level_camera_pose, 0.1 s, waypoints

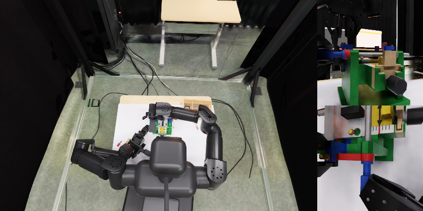R -22 1210 533, 1 96 26, -100 0 6, 16. L -71 1222 453, 55 0 83, 0 100 0, 18. Camera 1337, 1 89 46, 100 -1 0
R494802383501596526400500506016 L482805363555500583500600500018

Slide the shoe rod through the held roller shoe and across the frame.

R494798382502597526400500506016 L482805363555500584500600500000
